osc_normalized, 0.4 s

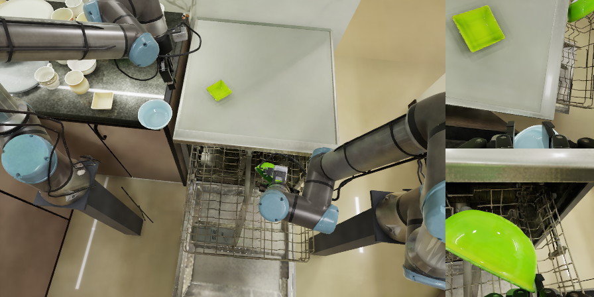R 81 -170 -56, 44 -22 -87, -15 -97 18, 8. L 337 230 136, -33 -21 -92, -91 -18 36, 33. Camera -240 19 940, 41 2 -91, 10 -99 2

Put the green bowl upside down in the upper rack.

[0.248, -0.183, -0.381, -0.344, -0.242, 0.221, 1.00, 0.024, 0.237, -0.214, 0.069, 0.050, 0.007, 0.26]
